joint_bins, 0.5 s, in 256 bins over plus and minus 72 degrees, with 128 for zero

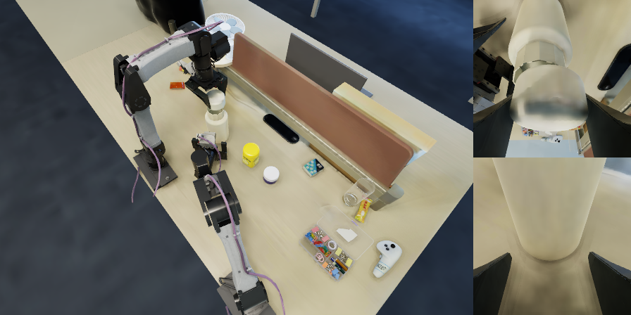R joints 75 141 75 61 33 1, 245 238 42, 74 66 -7, 67 -74 2, 87. L joints 2 96 99 -91 -1 -96, 301 290 219, 4 2 -100, 99 15 4, 73. Camera -23 -273 877, 30 41 -86, 79 -61 -1

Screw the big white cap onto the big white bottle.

125 134 141 121 125 128 255 128 128 128 128 128 128 92
